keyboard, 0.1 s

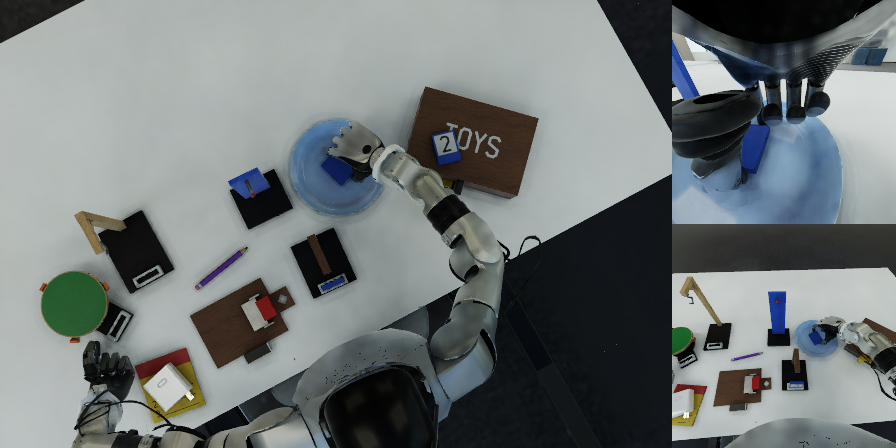R 18 1324 200, -20 96 -18, 72 2 -69, 52, tips -10 -59 139, -11 -125 136, 5 -76 88, 19 -80 86, 30 -85 75. L -419 1290 -124, -31 13 94, 1 99 -14, 23, tips -2 78 134, -4 115 134, 7 79 84, 22 81 85, 36 82 77. Camera 1339, 0 100 7, 100 0 0

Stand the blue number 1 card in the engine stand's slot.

R> x45 L> s1 z4
